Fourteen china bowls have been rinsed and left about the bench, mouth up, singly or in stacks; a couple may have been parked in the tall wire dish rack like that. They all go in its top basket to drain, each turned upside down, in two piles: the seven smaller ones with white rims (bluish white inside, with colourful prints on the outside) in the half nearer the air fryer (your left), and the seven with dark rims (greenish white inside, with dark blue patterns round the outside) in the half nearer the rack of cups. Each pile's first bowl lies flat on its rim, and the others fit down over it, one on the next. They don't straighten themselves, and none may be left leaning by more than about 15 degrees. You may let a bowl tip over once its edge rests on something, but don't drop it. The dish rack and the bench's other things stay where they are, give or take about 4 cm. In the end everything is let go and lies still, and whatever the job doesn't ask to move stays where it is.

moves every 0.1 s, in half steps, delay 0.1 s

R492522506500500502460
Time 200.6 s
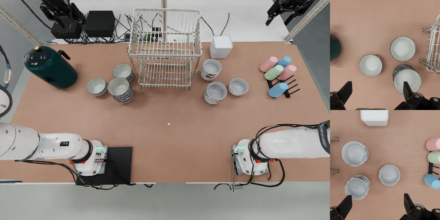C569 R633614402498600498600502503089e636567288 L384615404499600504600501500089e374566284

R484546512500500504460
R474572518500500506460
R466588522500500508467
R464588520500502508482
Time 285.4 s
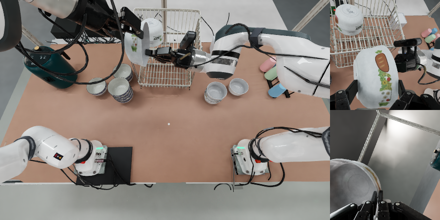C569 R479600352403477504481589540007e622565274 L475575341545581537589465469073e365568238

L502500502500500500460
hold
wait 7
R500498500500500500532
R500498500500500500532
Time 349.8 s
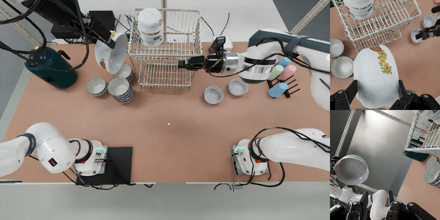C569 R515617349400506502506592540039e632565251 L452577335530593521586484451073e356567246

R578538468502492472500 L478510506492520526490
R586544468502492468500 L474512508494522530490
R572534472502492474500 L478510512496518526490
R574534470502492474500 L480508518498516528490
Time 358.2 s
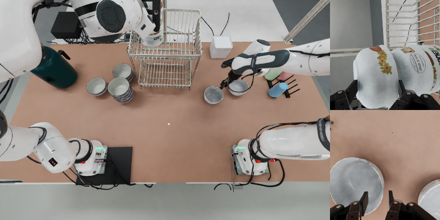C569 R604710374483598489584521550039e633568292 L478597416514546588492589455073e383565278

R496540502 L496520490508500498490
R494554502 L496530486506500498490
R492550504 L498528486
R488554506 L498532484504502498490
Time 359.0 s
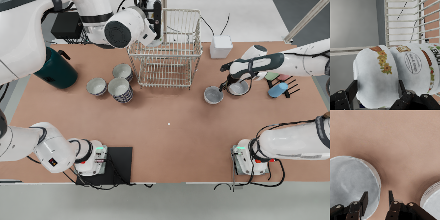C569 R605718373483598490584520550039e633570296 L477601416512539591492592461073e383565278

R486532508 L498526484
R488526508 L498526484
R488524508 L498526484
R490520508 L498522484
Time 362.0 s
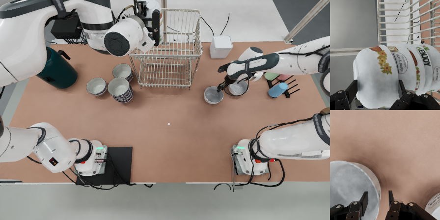C569 R603722375482598489584521550039e634572301 L477607413514540591493592461073e382564276

hold
hold
hold
hold
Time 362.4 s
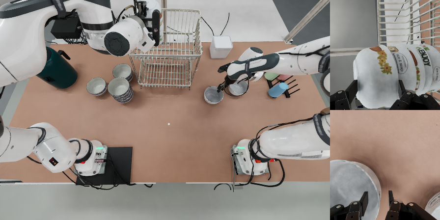C569 R603722374482598489584521550039e633572301 L477607413514540591493592461073e382564276

hold
hold
R500500502500500500460 L502500502502500500516
R500500502500500500460 L502500502502500500516
R500500502500500500461 L502498502502500500516
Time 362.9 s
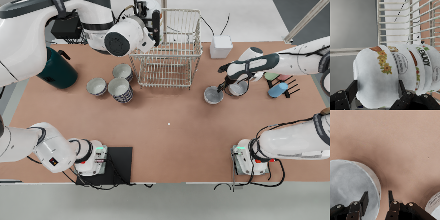C569 R603722374483598489584521550023e633572301 L477608413514540591493592461078e382565276

R500500502500500500476 L502496500500500500511
R500500502500500500491
R500502502500500502493
R500500502500500502493 L500506498
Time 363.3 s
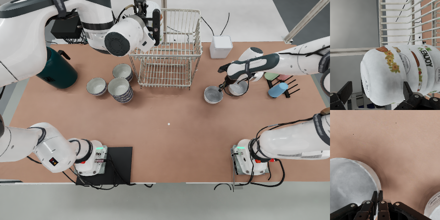C569 R603722374483598489584521550006e634572301 L477606414514539591493592462089e382565277

R500500502500500502493 L500506498
L500506498
L498506498
L498504498
L498504498
R496490500 L498502494
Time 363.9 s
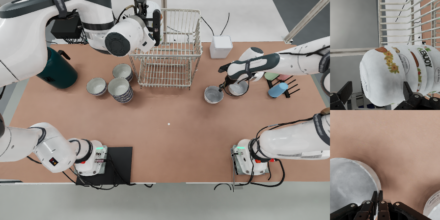C569 R603722374483598489584521550006e633572300 L477607414514539591493592462089e382565277

R496478500 L496502488
R494454500 L494496478
R492428500 L492490468
R478400494500500508493 L488470456
R464380488502500514493 L482450446
R438370478502502524493 L476428434496496498500
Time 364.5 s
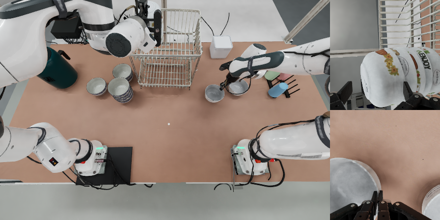C569 R602714374481598488584522549006e633570295 L479605412515539591494592461089e382564276

R422368468502502530493 L472414426494494496500
R420384464502502532493 L472426426490492492500
R424402462502500530493 L474442432488490490500
R430418462502500528493 L476458438486490488500
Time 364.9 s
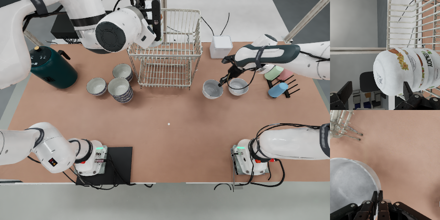C569 R592696371467594489581534548006e630566281 L478594404513541590499591459089e378563270

R446442470502500522493 L480476454488492490500
R444444470502502522493 L482482454486492488500
R438440470502502526493 L484484454484490486500
R430430468502502528493 L486480448482486482500
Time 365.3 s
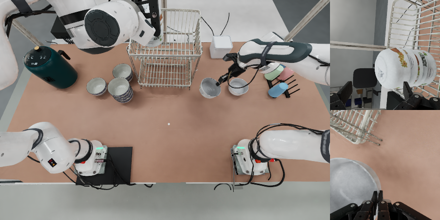C569 R582687366455589490577544546006e629564272 L476590397512547588509587452089e375563266

R444438474502500524493 L486478456486488486500
R444432474502502524493 L488474454486488482500
R442428472502502526493 L488474454484486480500
R434422470502502530493 L488474450482484476500
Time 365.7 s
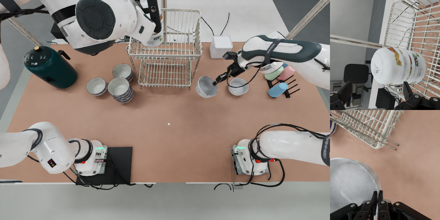C569 R575679363447584490573551546006e628564267 L476588392511552585517583447089e373563264

R446436474502502524493 L490476458486486480500
R446434472502502524493 L490474456484486478500
R442430472502504526493 L490476454484484476500
R434422470502504530493 L490474450480482474500
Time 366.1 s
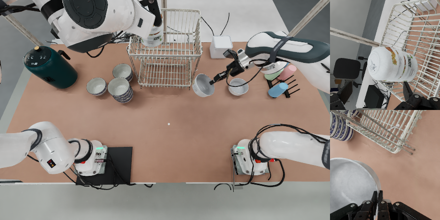C569 R567671359438578491567559545006e628564261 L476585387510557581529576442089e372563263

R446434474502502526493 L490476456486486480500
R446430472502502526493 L490476454484486480500
R442428472502504528493 L490476452484484478500
R434420470502504530493 L490474450480482474500
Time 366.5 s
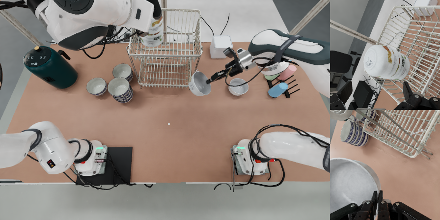C569 R557662355428569492560567544006e629565255 L475583380511564576541567438089e371563261

R448432474502502526493 L492476458484484478500
R446430474502502526493 L492474456484484478500
R442426476502504528493 L492476454484484478500
R434420478500504532493 L492474448480482474500
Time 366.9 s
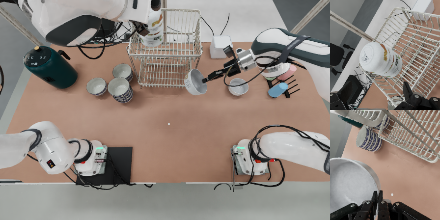C569 R549653352421561493552573543006e630565250 L475580375512568572553557437089e370563261

R446434480500504526493 L492478456484486480500
R444434484500504528493 L490476456484486478500
R438432488500504530493 L490476454484484476500
R428424490500504532493 L490474448480482474500
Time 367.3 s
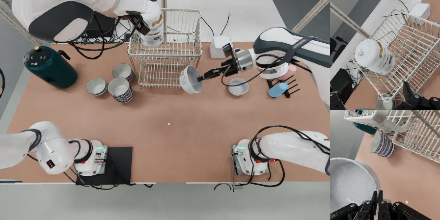C569 R540645350414551494544579542006e631566248 L475578370514573567562546437089e370563260

R442438492500502526493 L490478456484486480500
R436438498502504526493 L490476454484486480500
R430432506502504528493 L492476452484484478500
R418426510502506530493 L492474448480482474500
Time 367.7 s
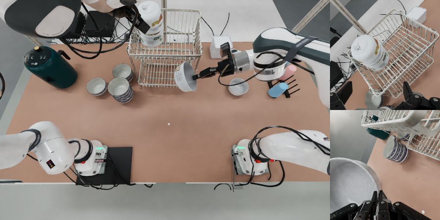C569 R533639348409541495535584542006e631566247 L475575365517576563570536438089e369563259

R430438512500504524493 L492476456484486478500
R426442516500504524493 L490476456484486478500
R420440520500504526493 L490476454484484478500
R408438524500504530493 L490476448480482476500
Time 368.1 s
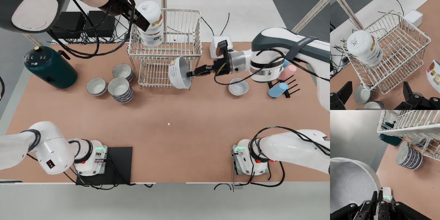C569 R524631347405530497526587542006e632566247 L475573359520579558577524441089e368563258

R420450526498504526493 L492478456484486480500
R418452528498504526493 L492476454484486478500
R414450530496504528493 L492476452482484476500
R406442530496504530493 L492474448480482474500
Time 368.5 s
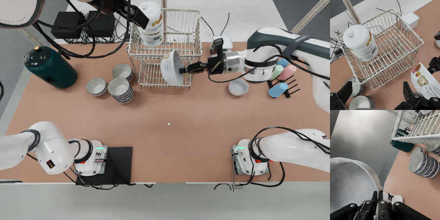C569 R513622347401516498514590542006e631565251 L476570353525581553583510445089e367564257

R420452528498504524493 L490478456484486480500
R416452528498504524493 L488476456484486480500
R414448530498504526493 L490476452482484478500
R404442528496506530493 L490474448480482474500
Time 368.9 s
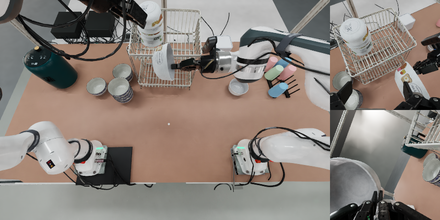C569 R503615347400504499504591542006e629565256 L475567348529583548587497451089e365564255

R418454528496504524493 L490478456484486478500
R416454528496504524493 L488478456484484478500
R416454530496504524493 L488480456482484478500
R418452530496506524493 L488482456482484478500
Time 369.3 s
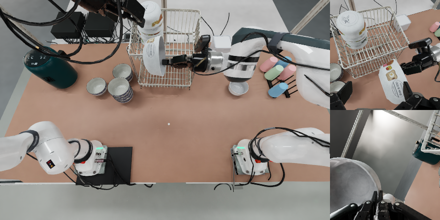C569 R494609348400494500495591542006e627564261 L476565343534583544589486457089e364564254

R426462528496504520493 L488486464486486482500
R434468526496504518493 L486492472488488484500
R442472526496504516493 L486498478488490486500
R448476526496504514493 L486504480490490488500
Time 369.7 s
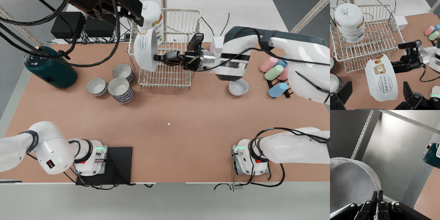C569 R486603349401484502486590542006e625565267 L476562338539583540590475464089e362565253

R452478524496504512493 L484508484490492488500
R458480522496504510493 L484508486492492490500
R464486522496504510493 L484506490494494490500
R470490520496502506493 L484510494496494492500
